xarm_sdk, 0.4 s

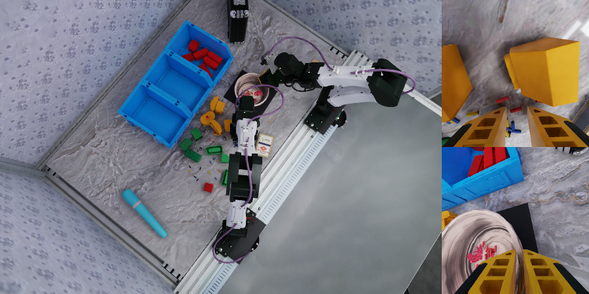R 274 -238 65, 67 18 -72, -7 -95 -30, 6. L 193 -5 12, -2 1 -100, -81 -59 1, 21. Camera 87 285 1290, 11 -16 -98, -79 -61 1
right.set_servo_cartesian([273.5, -238.1, 64.8, -156.9, -38.9, -19.0])
right.set_gripper_position(56)
left.set_servo_cartesian([192.7, -5.5, 12.4, 179.4, 1.1, -53.8])
left.set_gripper_position(191)

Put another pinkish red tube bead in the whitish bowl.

right.set_servo_cartesian([273.7, -238.0, 64.9, -157.0, -39.0, -18.9])
right.set_gripper_position(15)
left.set_servo_cartesian([193.5, -4.3, 13.7, 179.5, 1.0, -53.9])
left.set_gripper_position(0)
